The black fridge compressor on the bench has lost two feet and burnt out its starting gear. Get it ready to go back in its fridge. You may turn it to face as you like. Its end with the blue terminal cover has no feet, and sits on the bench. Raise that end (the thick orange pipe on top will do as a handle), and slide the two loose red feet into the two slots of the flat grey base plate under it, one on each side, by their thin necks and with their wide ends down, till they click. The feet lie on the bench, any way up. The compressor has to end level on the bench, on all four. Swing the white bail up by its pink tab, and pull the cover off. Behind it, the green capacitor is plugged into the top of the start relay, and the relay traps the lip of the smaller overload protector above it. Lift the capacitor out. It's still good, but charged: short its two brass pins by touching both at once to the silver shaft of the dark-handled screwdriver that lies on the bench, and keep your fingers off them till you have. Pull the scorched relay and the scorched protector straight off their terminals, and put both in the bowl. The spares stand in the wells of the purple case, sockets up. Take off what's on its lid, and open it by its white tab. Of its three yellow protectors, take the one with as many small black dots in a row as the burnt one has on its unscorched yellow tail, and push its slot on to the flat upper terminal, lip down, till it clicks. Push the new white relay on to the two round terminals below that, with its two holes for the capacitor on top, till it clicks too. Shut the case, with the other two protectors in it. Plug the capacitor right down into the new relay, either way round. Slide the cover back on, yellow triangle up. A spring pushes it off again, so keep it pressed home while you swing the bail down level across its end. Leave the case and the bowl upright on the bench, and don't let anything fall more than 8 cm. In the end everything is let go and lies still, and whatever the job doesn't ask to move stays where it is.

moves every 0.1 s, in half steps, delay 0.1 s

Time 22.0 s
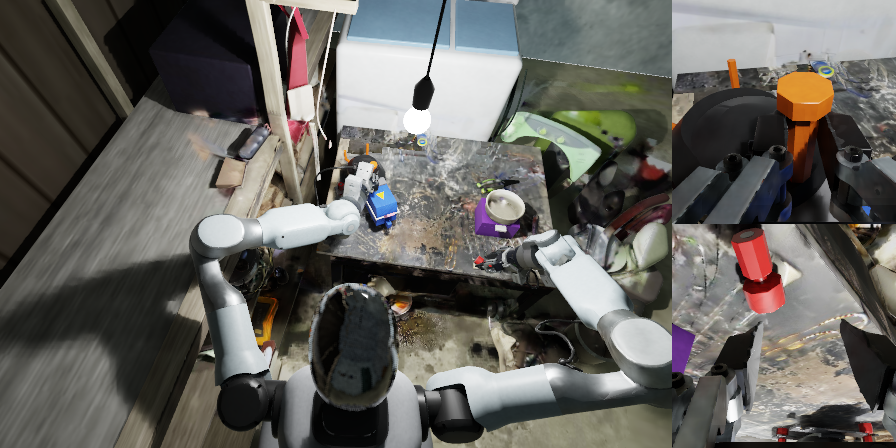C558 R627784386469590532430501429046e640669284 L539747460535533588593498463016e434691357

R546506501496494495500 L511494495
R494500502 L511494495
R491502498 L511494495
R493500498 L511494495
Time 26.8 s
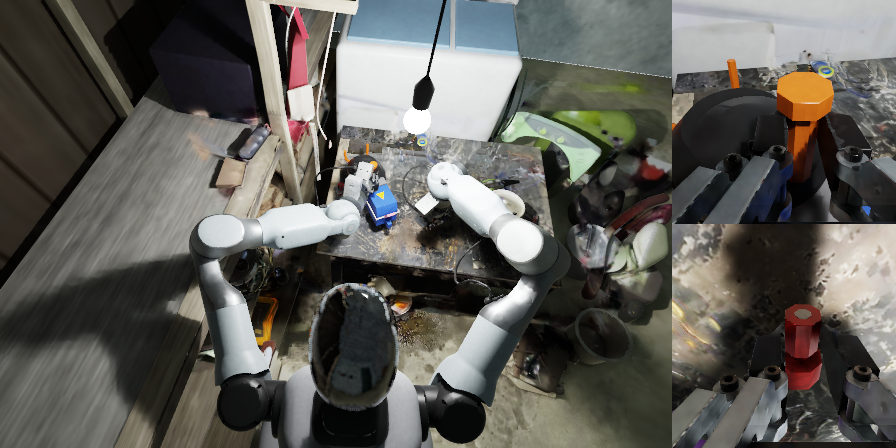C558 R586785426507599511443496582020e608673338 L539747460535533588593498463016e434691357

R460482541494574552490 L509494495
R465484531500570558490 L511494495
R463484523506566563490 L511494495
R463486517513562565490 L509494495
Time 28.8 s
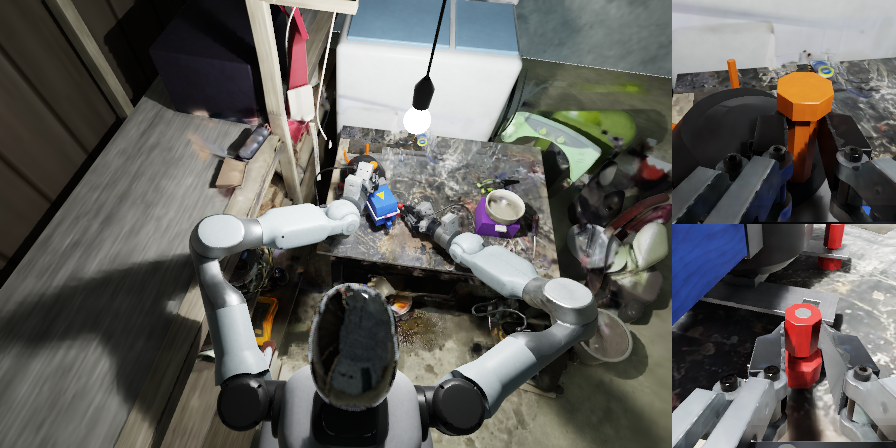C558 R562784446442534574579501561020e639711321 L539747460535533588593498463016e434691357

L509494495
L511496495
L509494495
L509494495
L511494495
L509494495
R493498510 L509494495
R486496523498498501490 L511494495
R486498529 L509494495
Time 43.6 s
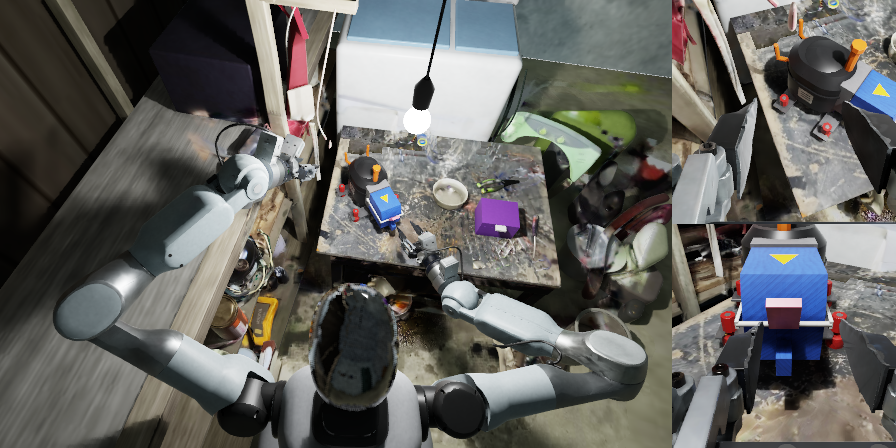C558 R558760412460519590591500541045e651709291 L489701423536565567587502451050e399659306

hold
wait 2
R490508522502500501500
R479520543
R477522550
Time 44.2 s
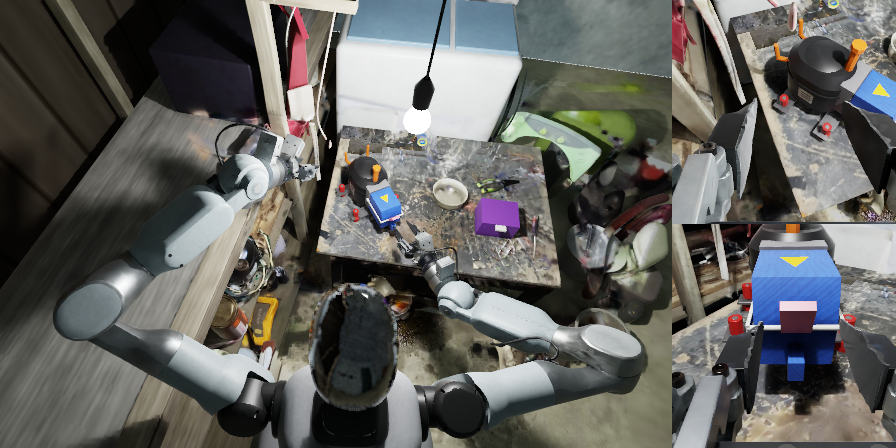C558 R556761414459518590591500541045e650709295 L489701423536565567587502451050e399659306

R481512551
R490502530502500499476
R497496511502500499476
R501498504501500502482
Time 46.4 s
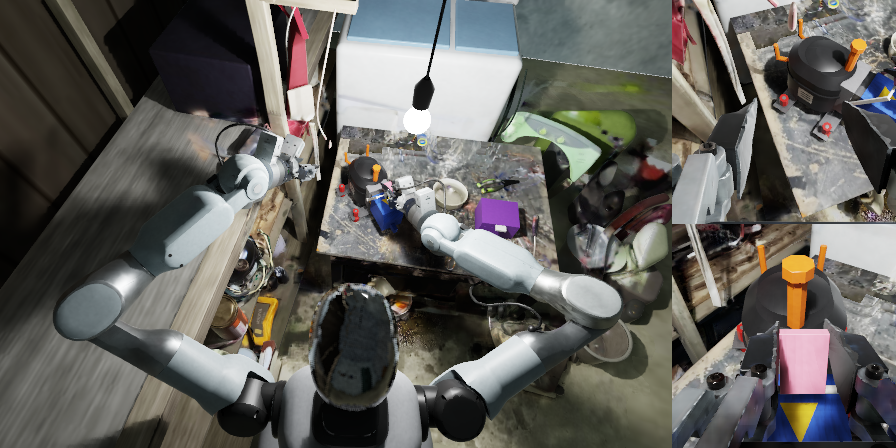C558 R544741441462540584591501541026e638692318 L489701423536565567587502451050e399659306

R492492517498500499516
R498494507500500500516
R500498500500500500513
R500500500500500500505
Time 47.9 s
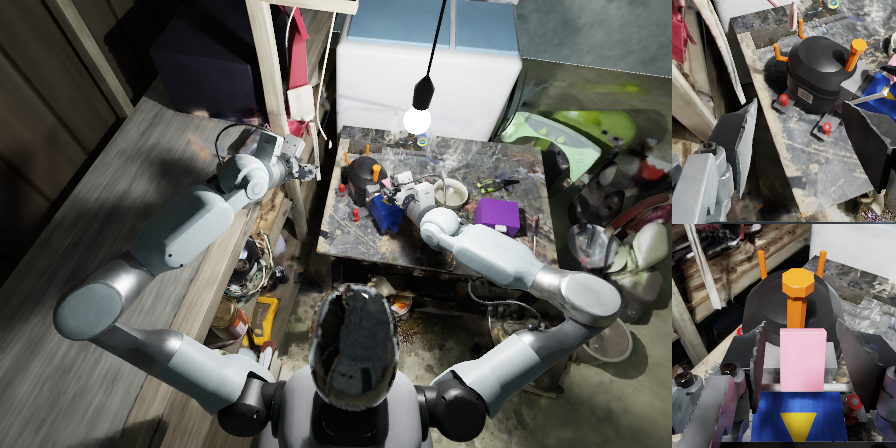C558 R545738439463541583591500541041e639692316 L489701423536565567587502451050e399659306

R542444392498498501493
R540480395500498500494
R536520402
R521588429
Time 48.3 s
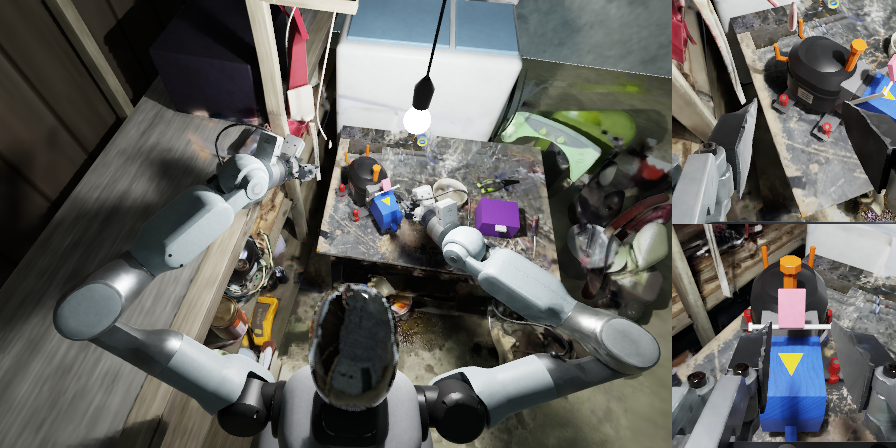C558 R554732420463541583591500541035e648697297 L489701423536565567587502451050e399659306

R509622460
R503646474494500500500
R503646482494500500500
R501624487
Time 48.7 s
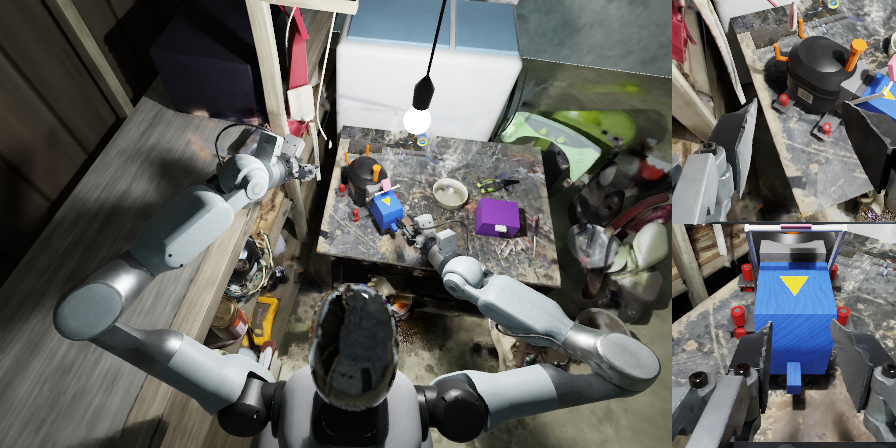C558 R557754413462541583591500541035e651704290 L489701423536565567587502451050e399659306

R503606489
R503556495
R505524496
hold
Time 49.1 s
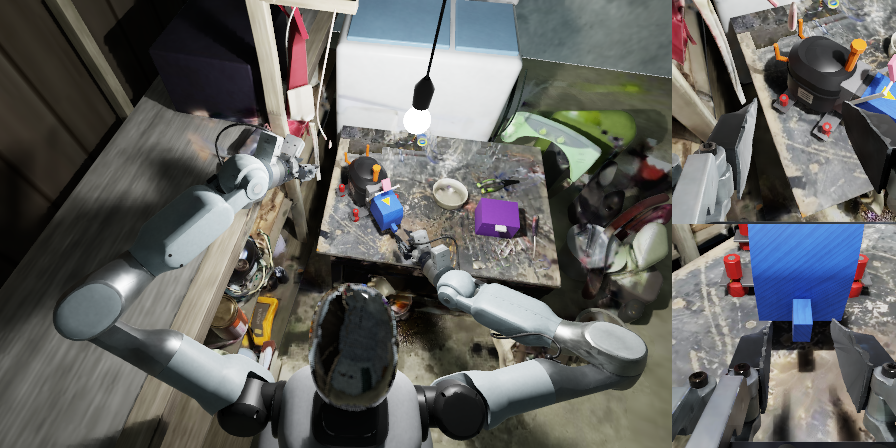C558 R557770411462543582591500542035e650705295 L489701423536565567587502451050e399659306

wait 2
R497522518
R489542534502500501500
R485544542
R487538541
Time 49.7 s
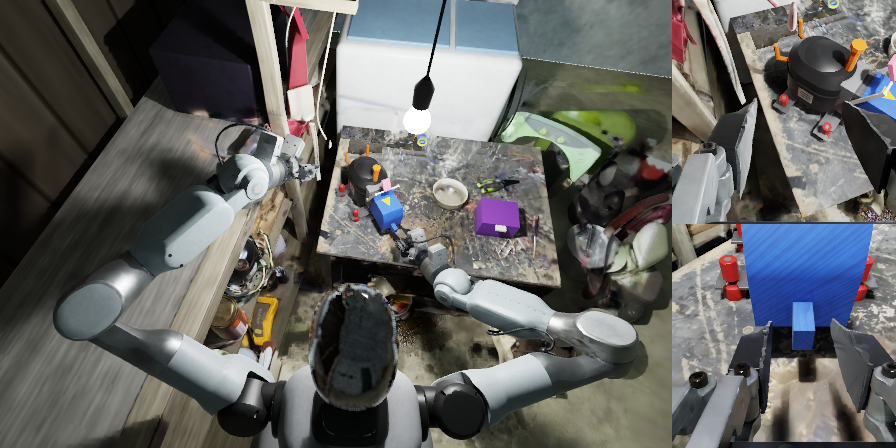C558 R555773415462541583591501542035e649705300 L489701423536565567587502451050e399659306

R491516528500500500471
R498504509500500500471
R500500500500500500480
R498500501500500500493
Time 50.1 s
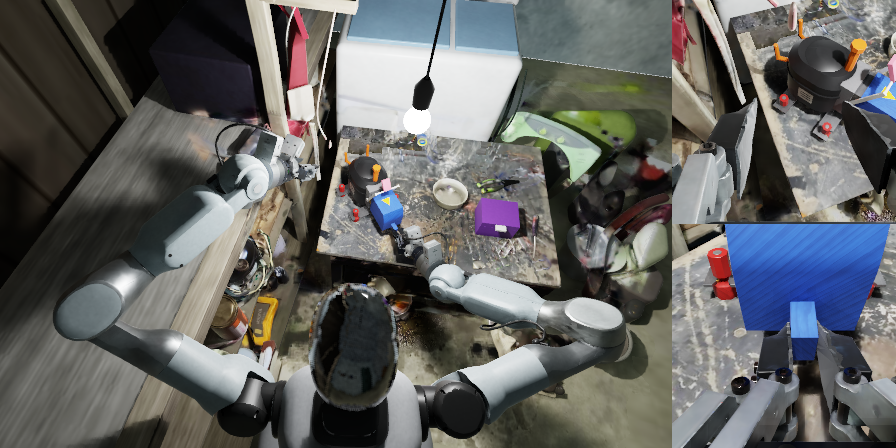C558 R554777420462541583591500542014e646705308 L489701423536565567587502451050e399659306

R498500501500500500493
R498500501500500500493
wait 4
R508500483
R515500466
R520500453
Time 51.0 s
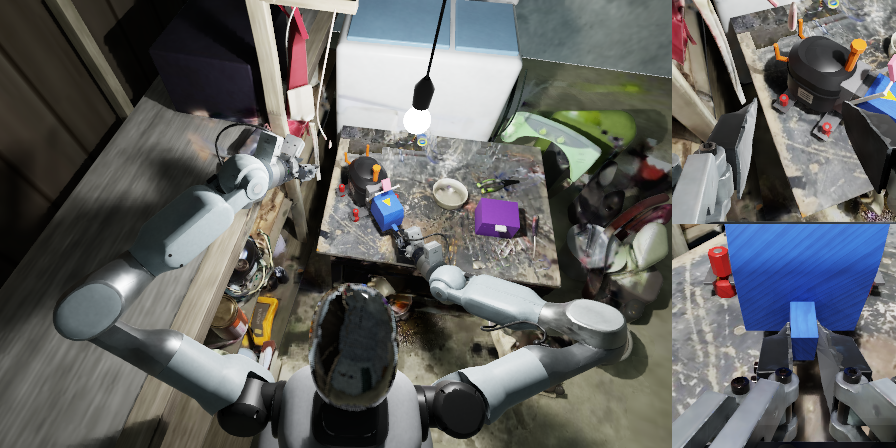C558 R554777419462541583591500542014e646705307 L489701423536565567587502451050e399659306

R521498450
R526498438
R531498428
R532514474503492503490
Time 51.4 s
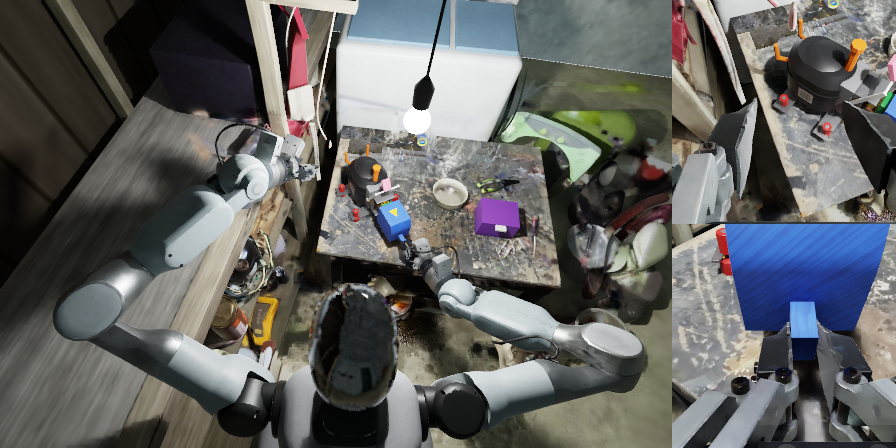C558 R560778407462541583591500542014e651708293 L489701423536565567587502451050e399659306

R531526528506484505490
R572528571502480499490
R597522584499476496490
R621508596500480494490
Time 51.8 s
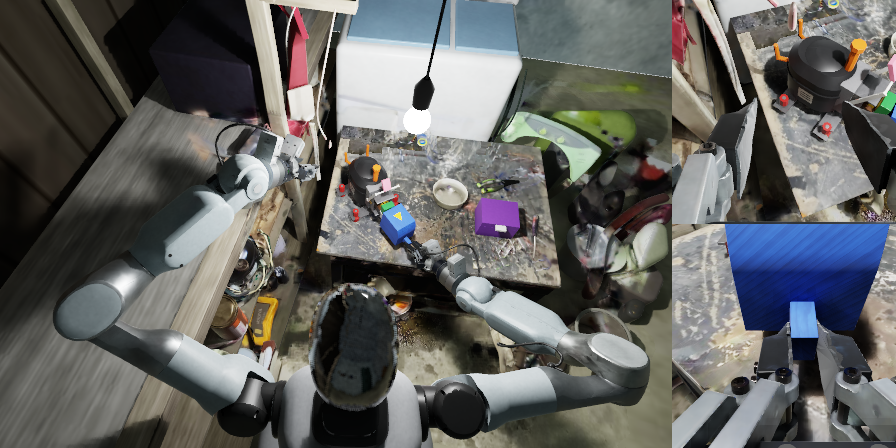C558 R566782411448540576583502556014e651709290 L489701423536565567587502451050e399659306

R626500597500480494490
R615502588500486494490
R598512574503492495490
R549532534501494498490
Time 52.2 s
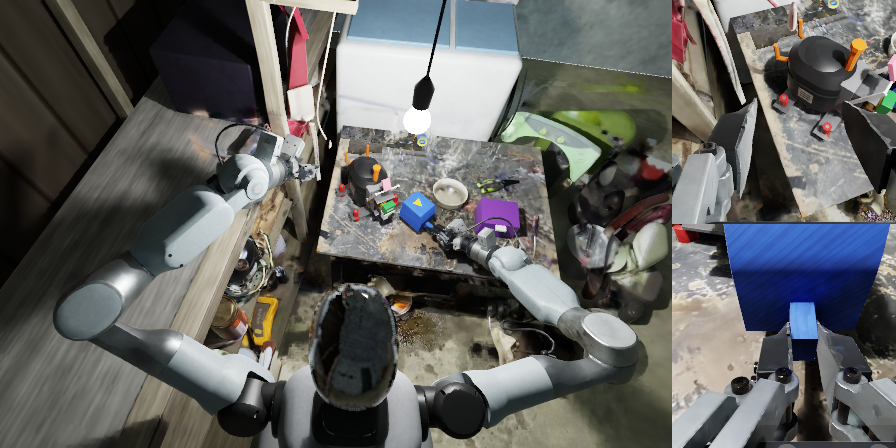C558 R586784426438542566573501568014e649707299 L489701423536565567587502451050e399659306

R525542514
R504534501
R502526499
R502514501499500498521
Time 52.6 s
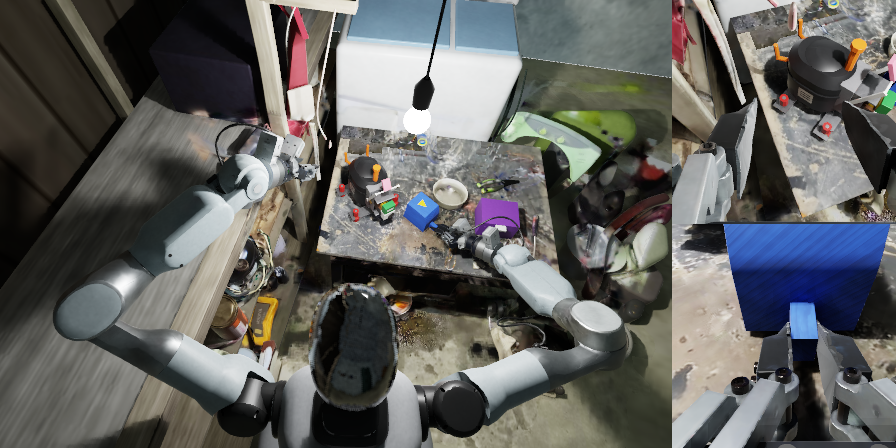C558 R590791429437542565572500569014e647708305 L489701423536565567587502451050e399659306

R502506501499500498521
R502504499500500500518
R504504499500502500507
R501504498
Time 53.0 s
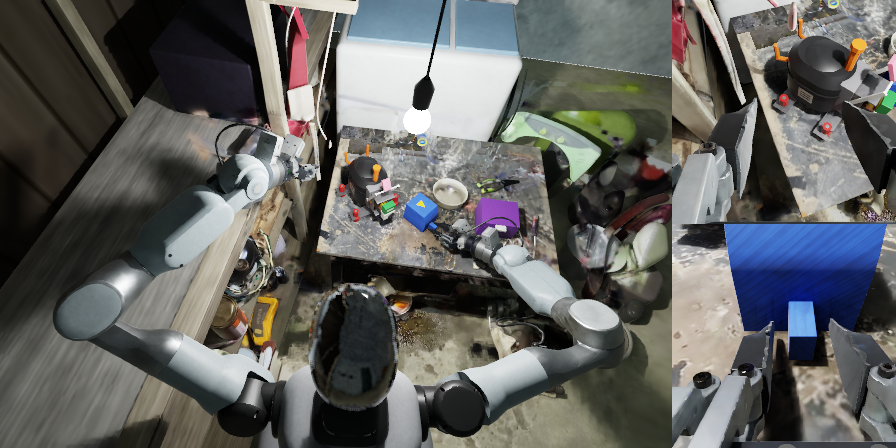C558 R590792429437542565572500569033e647708306 L489701423536565567587502451050e399659306

hold
R504502499
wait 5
R519484478
R535468456
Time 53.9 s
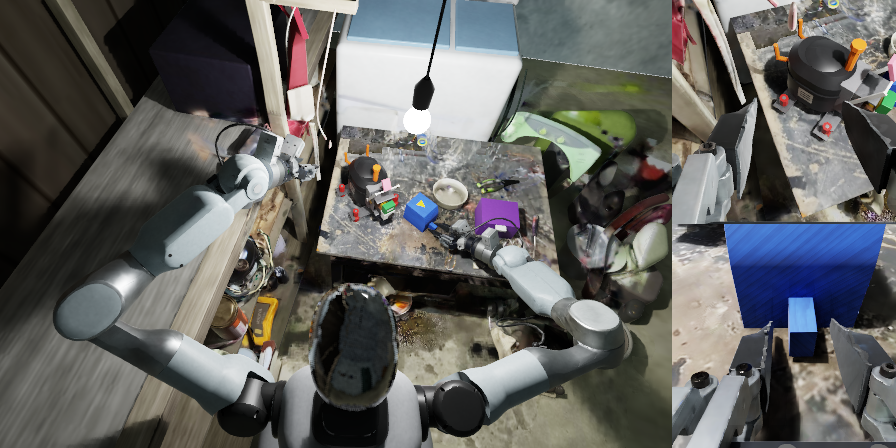C558 R590792429438542566572500569034e647708306 L489701423536565567587502451050e399659306

R510438449504512505524
R469414451509520508524
R423396451513520511518
R407390460514520513506
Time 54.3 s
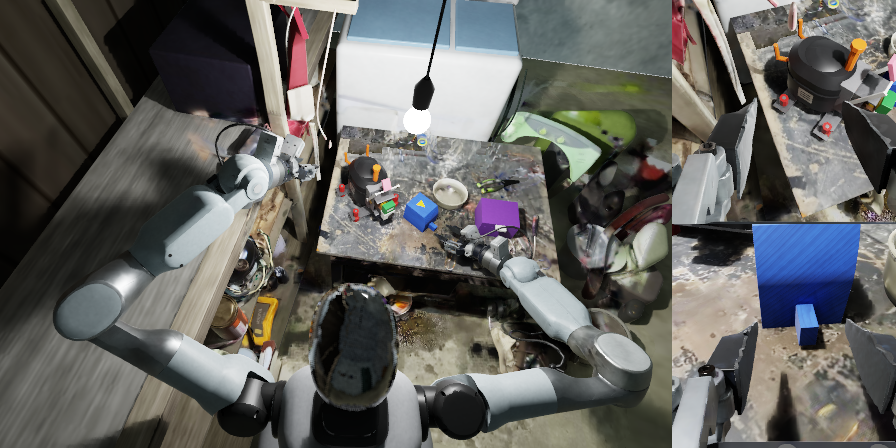C558 R595783420444541572579499562052e652709287 L489701423536565567587502451050e399659306

R383406478513518511500
R372424495511516509500
R360450511509510508500
R360466526508506506500
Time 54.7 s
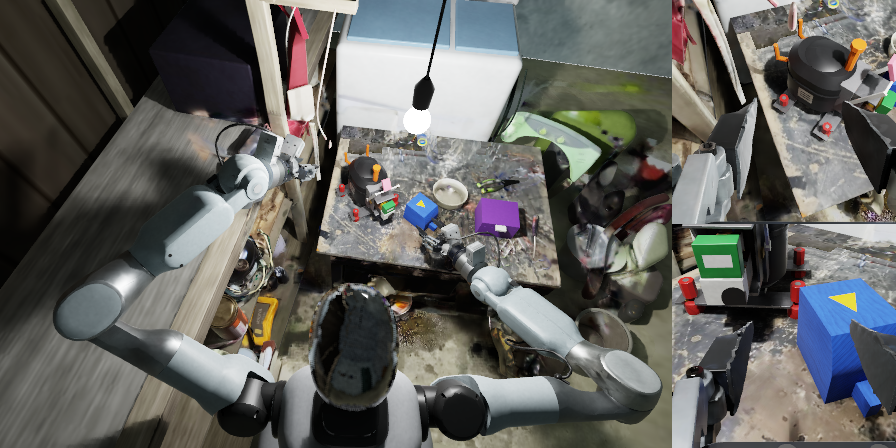C558 R574764418457530585589500546057e652709283 L489701423536565567587502451050e399659306

R382486524503504503500
R406490521503504503500
R449494511
R477500500
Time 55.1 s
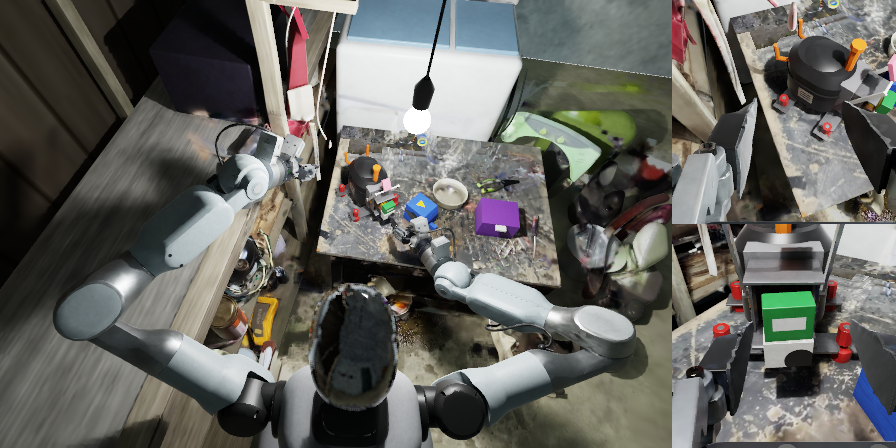C558 R554760423460526588591500541057e647704303 L489701423536565567587502451050e399659306

hold
hold
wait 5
R493514521499490498500
R489528541501482498500
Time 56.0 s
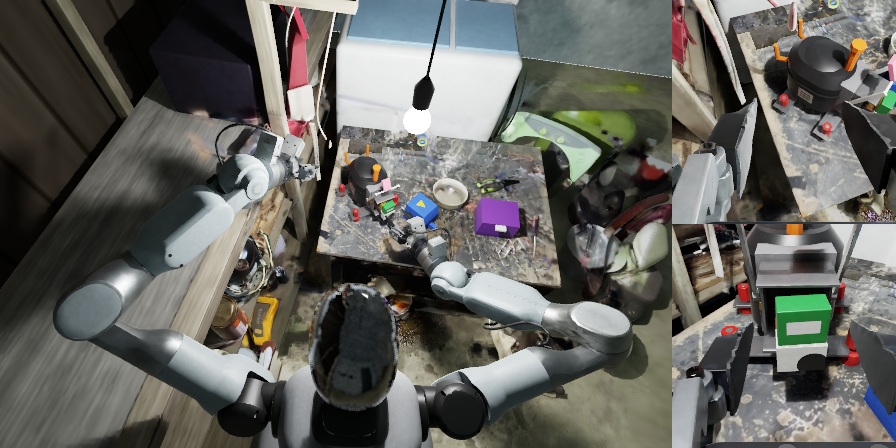C558 R551760423458525587590501543057e646704306 L489701423536565567587502451050e399659306

R492526552501490498500
R489520549
R486506525501498498470
R496502507502500499470
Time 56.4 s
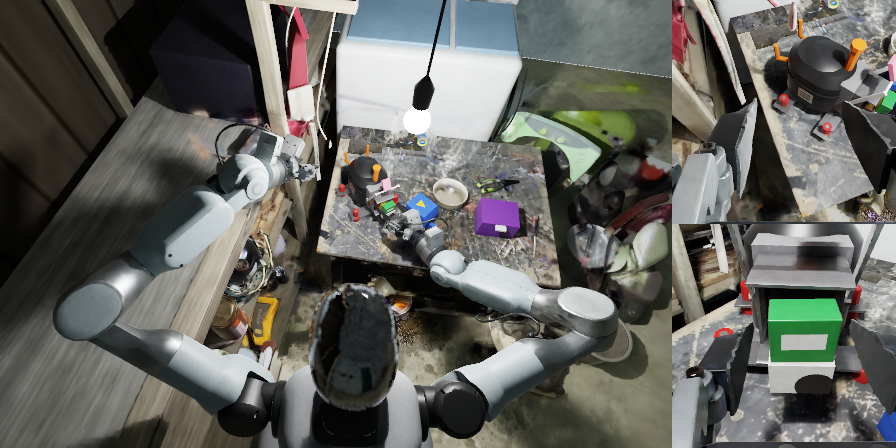C558 R549764432453526585587500548057e643703313 L489701423536565567587502451050e399659306

R500502500500500500477
R499502498500500500488
R499502498499500498488
R499502498499500498488
hold
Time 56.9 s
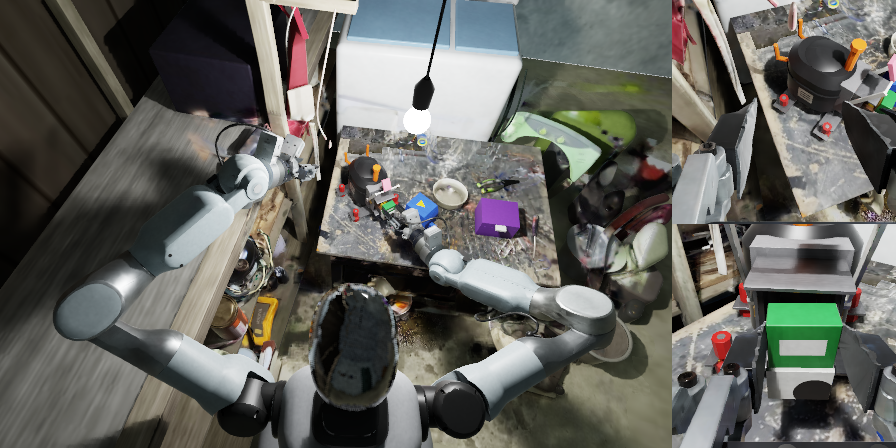C558 R549764433453525585588499548040e643703314 L489701423536565567587502451050e399659306

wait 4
R500488500
R498474501
R499462502
R499456504
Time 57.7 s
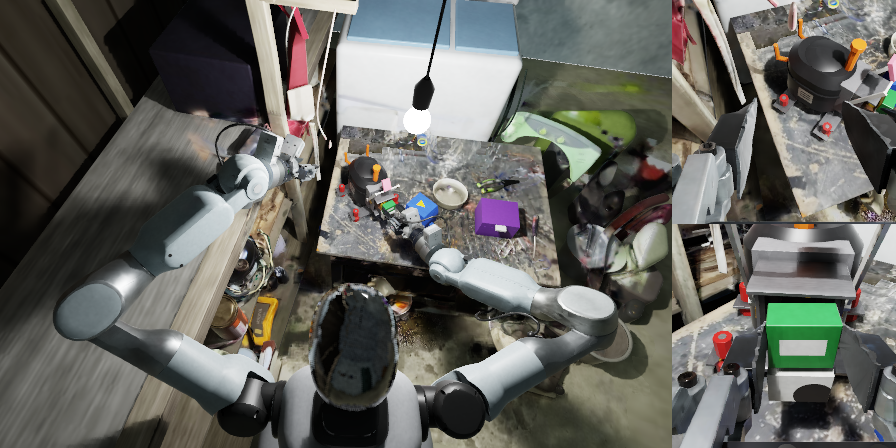C558 R548763432454527585588498548040e643703314 L489701423536565567587502451050e399659306

R499470504
R501484504
R501494502
R501494502
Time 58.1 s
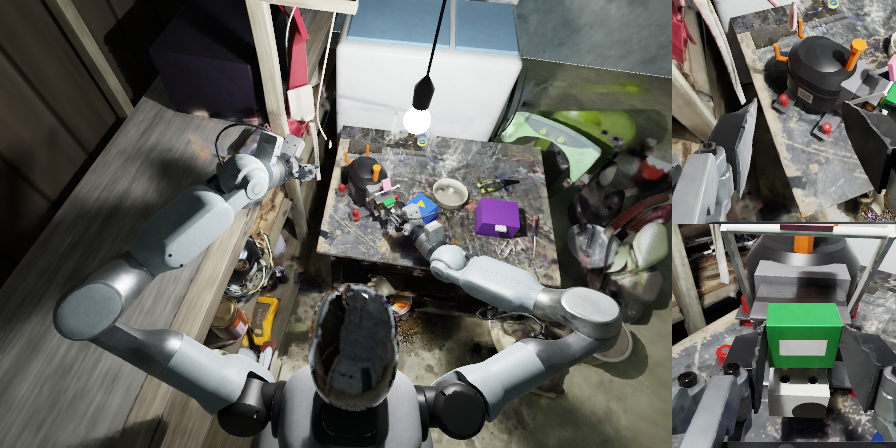C558 R548759433454526585587498549040e643701312 L489701423536565567587502451050e399659306

R501494502
R501494502
R501494502
R501494502
R501496502
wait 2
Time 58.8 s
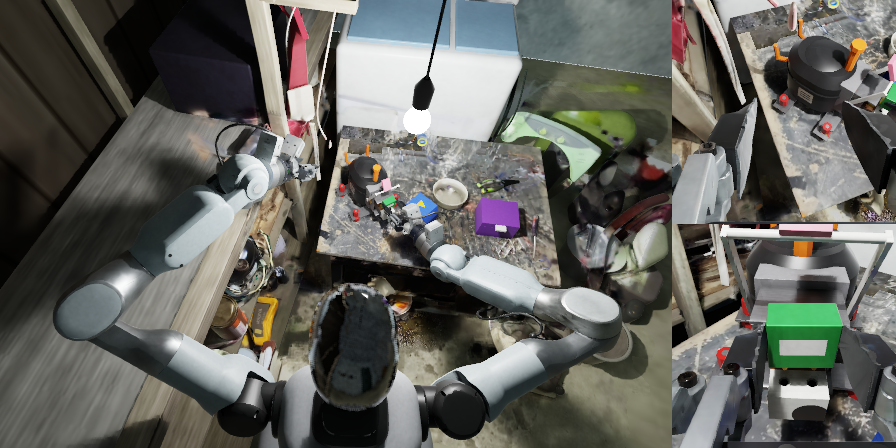C558 R548758433453526585587499548040e643701312 L489701423536565567587502451050e399659306

hold
R519498463498498501490
R535496427
R552512420483480476490
R555522430466460454490
R574504462465456445490
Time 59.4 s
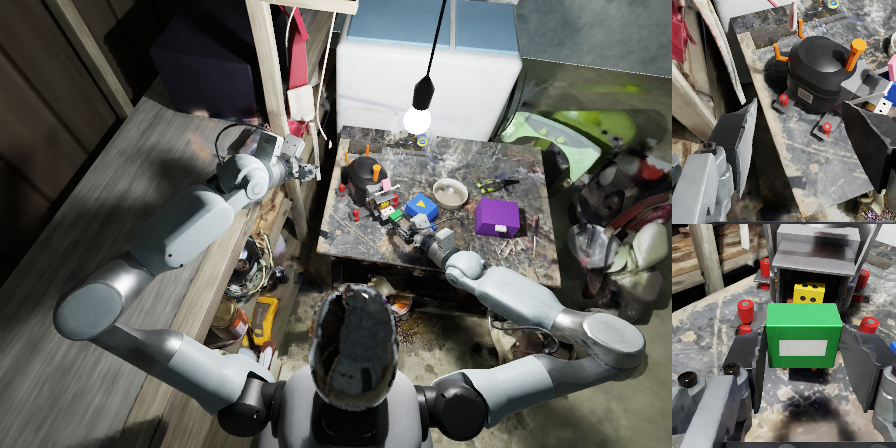C558 R553761420449535578583496556040e649703298 L489701423536565567587502451050e399659306

R576508474462456442490
R577512480464456440490
R575512480466454441490
R579516477468452439490
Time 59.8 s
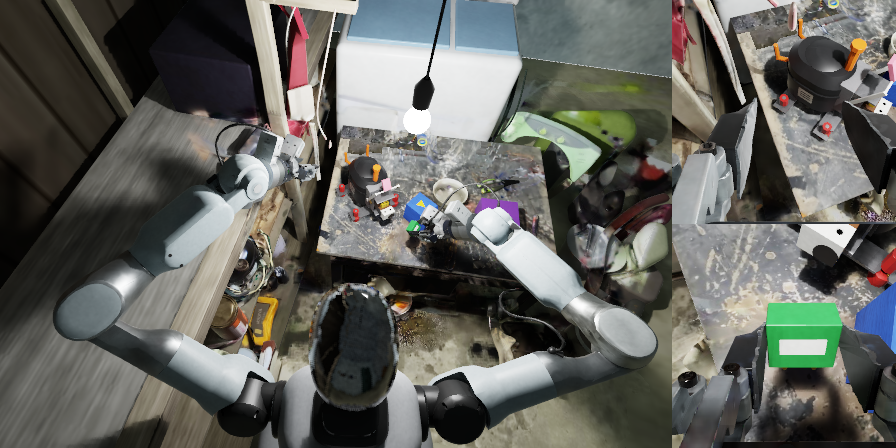C558 R567764410452578539548487587040e645690300 L489701423536565567587502451050e399659306

R581518477472450437490e413392581
R581518479482446437490e415408566
R587522477487444435490
R582524472495440441490
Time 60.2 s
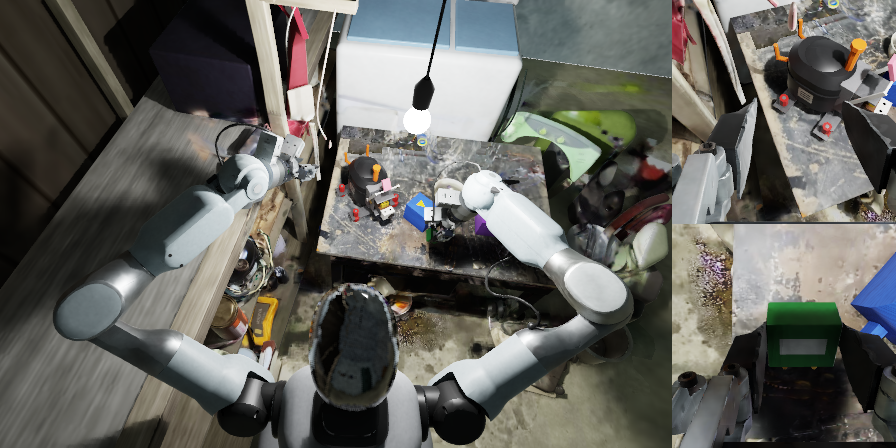C558 R583768404484598510504491599040e631671314 L489701423536565567587502451050e399659306

R579524471503434445490
R579524465509430452490
R576524468512428457490
R578526467513426465490
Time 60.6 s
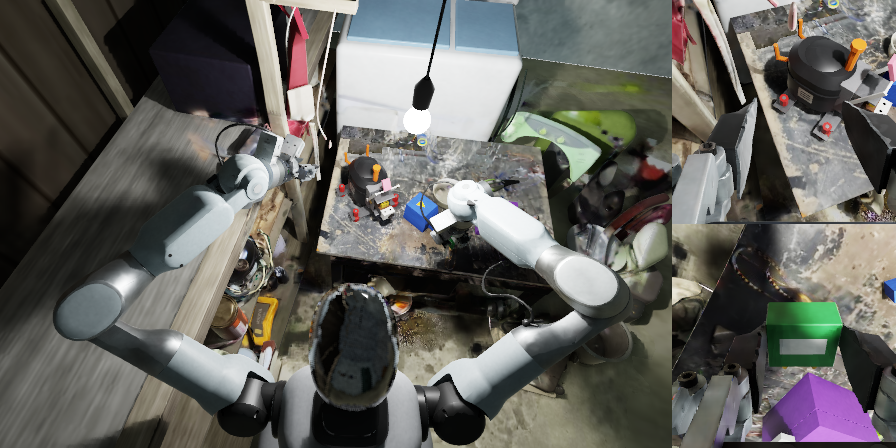C558 R601772400518597517452494588040e627665312 L489701423536565567587502451050e399659306

R578528467513422471490
R581530470511420482490
R579530471510418491490
R584526480505418496490
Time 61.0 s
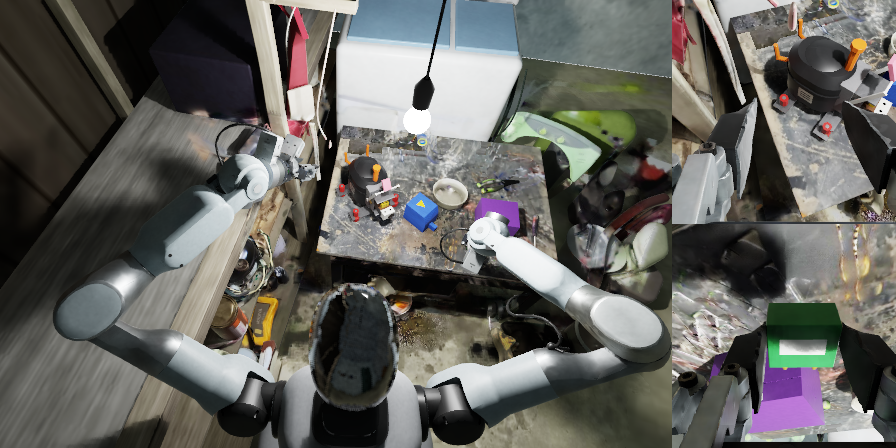C558 R618776396520589540410500544040e639671293 L489701423536565567587502451050e399659306

R582526487498418501490
R592520501489418499490
R604518501480414495490
R620520499467402487490e436396623
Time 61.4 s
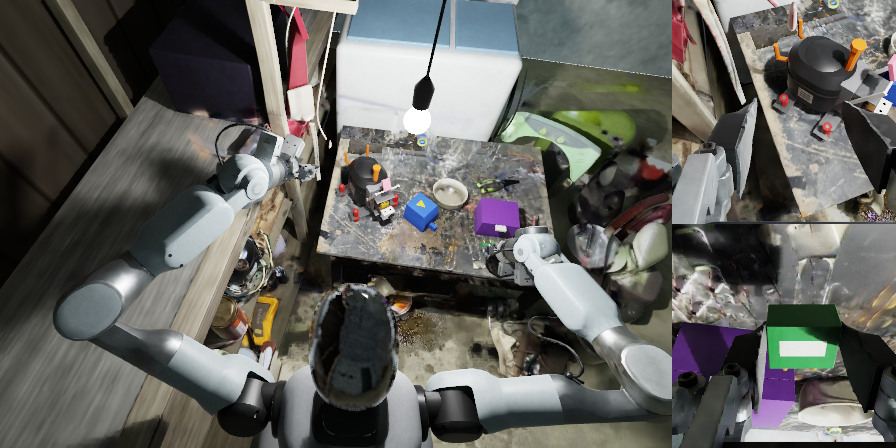C558 R630779397498588547400501492040e647683279 L489701423536565567587502451050e399659306

R634526497457392479490e415400681
R643524496444382464490e394424722
R643524498436376452490e385466743
R633518507433380442490e379504737
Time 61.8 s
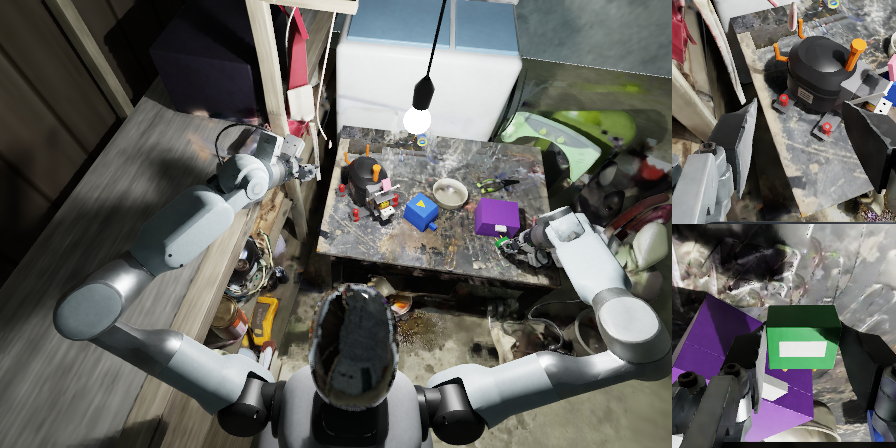C558 R647781401487594531416507445040e638673298 L489701423536565567587502451050e399659306

R621510523440398438490e386536702
R581502541468436453490
R556502529480458468490
R532502510489478484490
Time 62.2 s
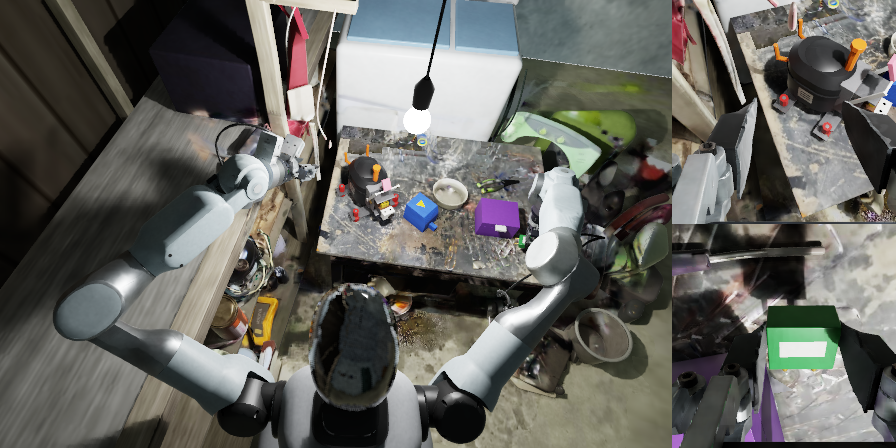C558 R667783406515599497468502405040e620676331 L489701423536565567587502451050e399659306

R511502503496494495490
R507500496
R503502497
R503502497
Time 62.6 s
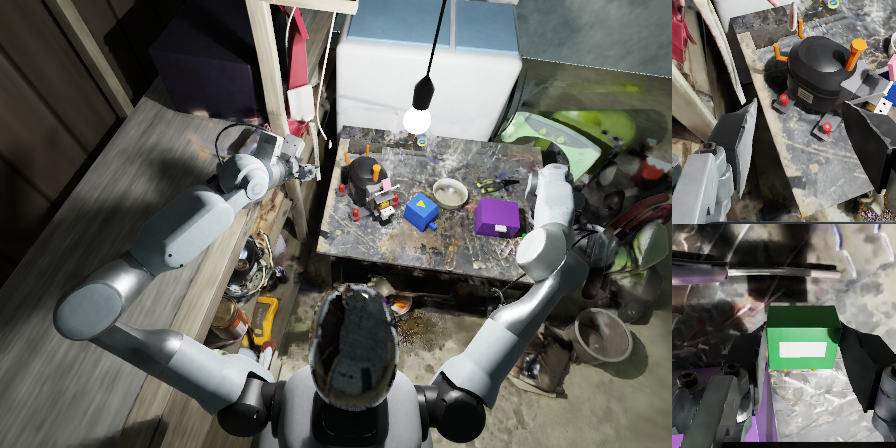C558 R669783407519598496474501404040e617677334 L489701423536565567587502451050e399659306

R503502497
hold
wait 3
R529504498496502480490
R559506495495504462490
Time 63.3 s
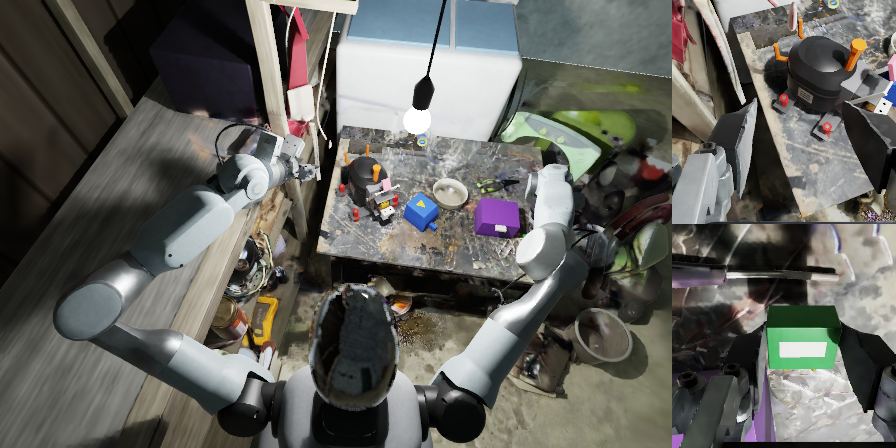C558 R671783406522597495473501404040e616678335 L489701423536565567587502451050e399659306

R557514496493504460490
R554520493494504464490
R530526496496502480490
R507530496498500494490
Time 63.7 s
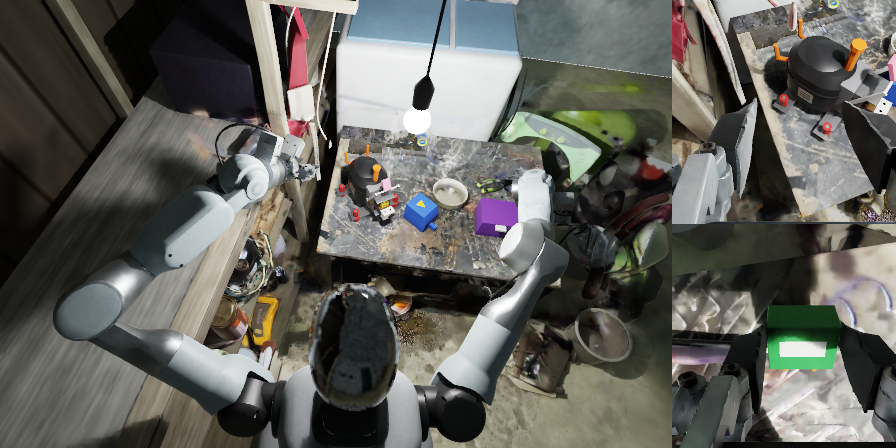C558 R682785406546588491472504404040e611680341 L489701423536565567587502451050e399659306

R502524499
R500520500
R498516501
R498516501
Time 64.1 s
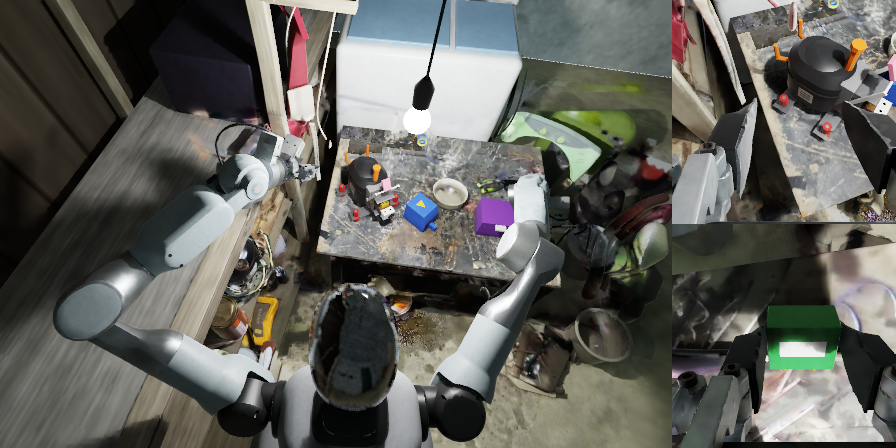C558 R683789405548587490472504404040e610682342 L489701423536565567587502451050e399659306

R499510502500502500490
R496510501499504502490
R496510499497504503490
R496510499
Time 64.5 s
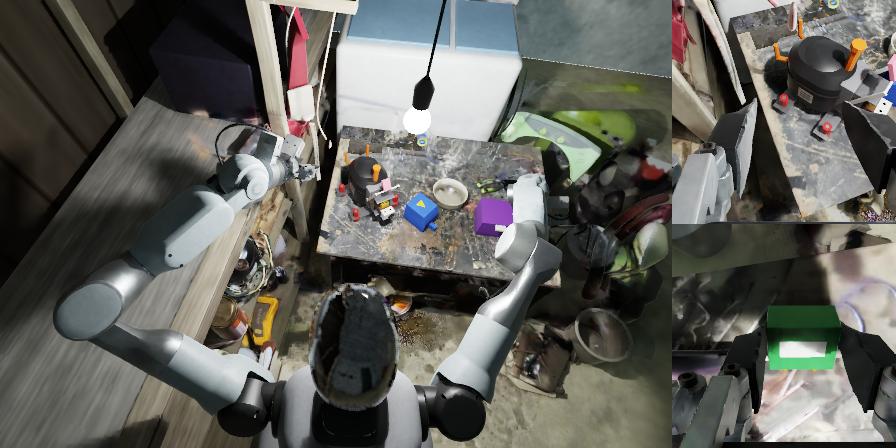C558 R683790406548587489471504404040e610684343 L489701423536565567587502451050e399659306

R496510499497504503490
R493510498497504503490
R493510498497504503490
R493510498497504503490
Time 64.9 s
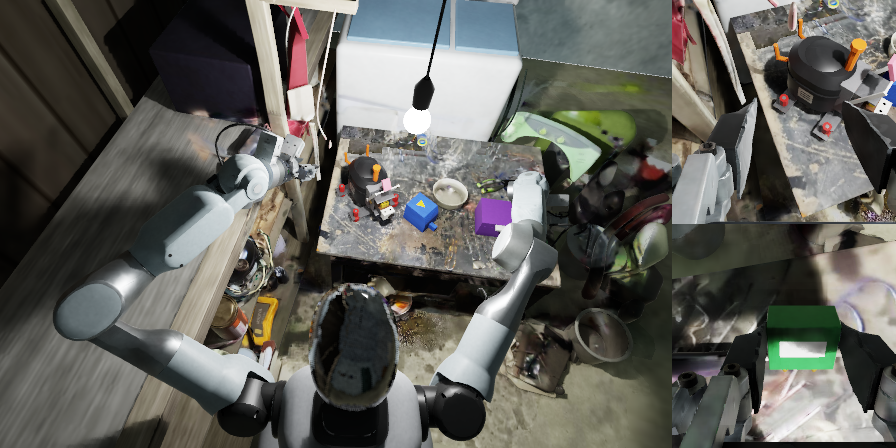C558 R683790406547587486468502405040e610686344 L489701423536565567587502451050e399659306

R496510499497504503490
R496510499497502503490
R496510499
R495510497501498502490
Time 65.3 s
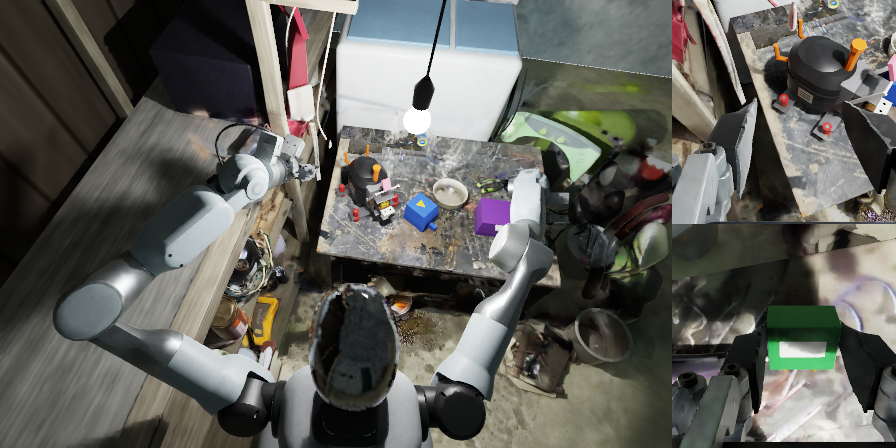C558 R683790406546587483466500406040e609689346 L489701423536565567587502451050e399659306

R493510498502496501490
R493510498
R493510496502498501490
R494510495504498501490
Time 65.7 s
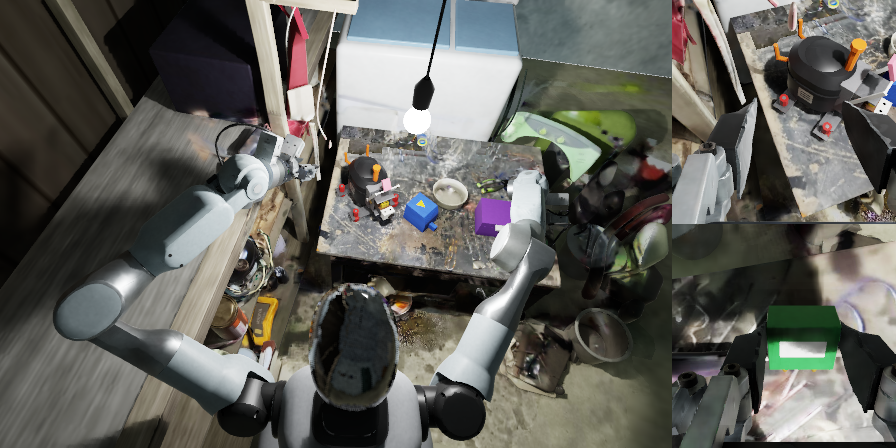C558 R683790406547587485468501405040e609688345 L489701423536565567587502451050e399659306

R495510497
R493510498
R493510498
R495510497
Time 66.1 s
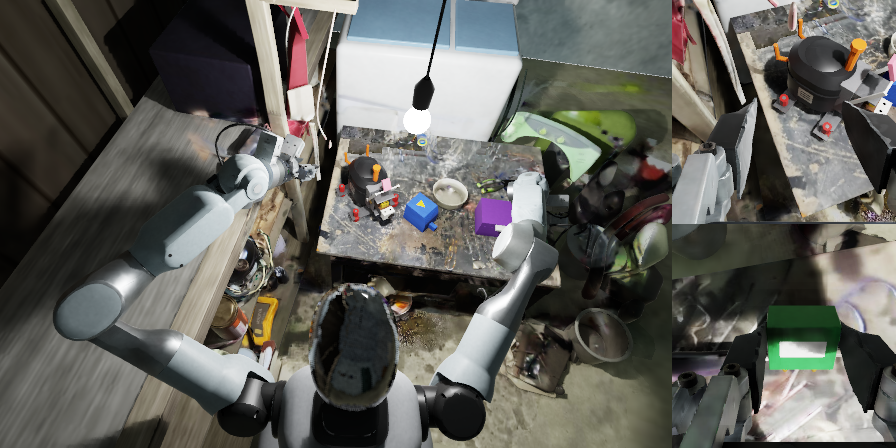C558 R683790406547587487469503405040e610686344 L489701423536565567587502451050e399659306

R495510497
R493510498
R493510498
R495510497
R495510497
R493510498
R493510498
R495510497
R495510497
R495510497501496502490
R495510497
R494510495502494501490
R494508495504494501490
R494508495504496501490
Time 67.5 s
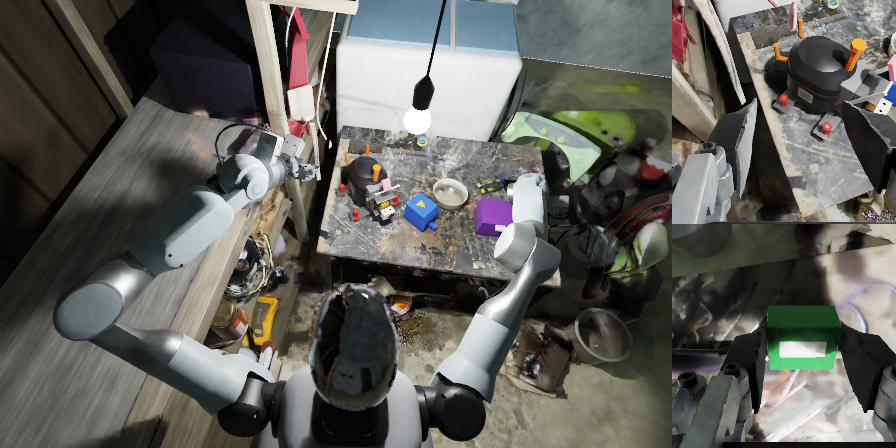C558 R683790406548587490471504404040e610684343 L489701423536565567587502451050e399659306

R494508495502496499490
R494508495502496499490
R494508495502496499490
R494508493502494501490
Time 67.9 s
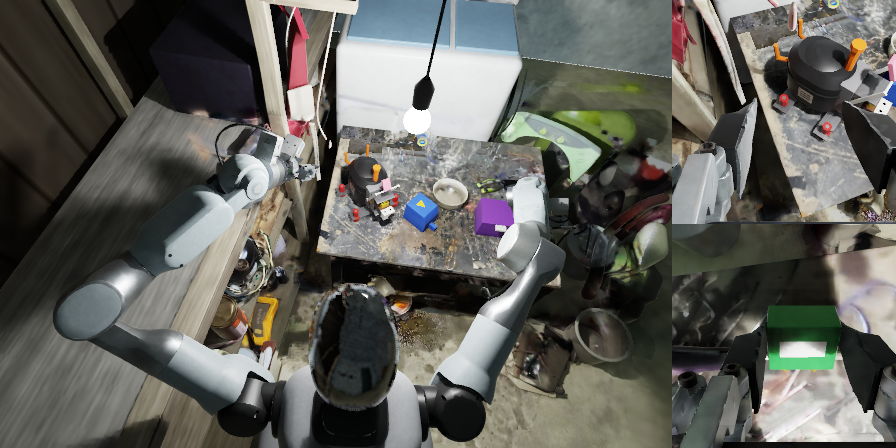C558 R683790406549587493474507404040e610681342 L489701423536565567587502451050e399659306

R494508493504494501490
R494508493501500502490
R494508493497504503490
R497508497494504502490
